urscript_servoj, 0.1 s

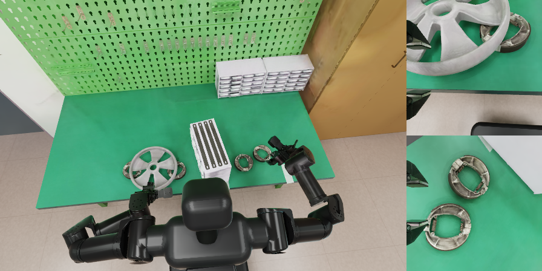R joints -8 -60 14 -100 -16 48 52, 457 -402 112, 32 34 -88, 73 -68 0, 48. L joints 4 71 -45 -144 -33 66 -43, 320 289 82, 44 2 -90, -90 -4 -44, 59. Camera -119 5 1371, 52 -2 -85, -6 -100 -2
servoj([-0.1346, -1.0461, 0.2416, -1.7431, -0.2794, 0.8423, 0.9160]) # right
rq_move(140) # right
servoj([0.0689, 1.2387, -0.7872, -2.5080, -0.5676, 1.1603, -0.7504]) # left
rq_move(116) # left

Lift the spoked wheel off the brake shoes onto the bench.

rq_move(142) # right
servoj([0.0622, 1.1987, -0.7810, -2.4195, -0.5416, 1.0927, -0.7181]) # left
rq_move(118) # left
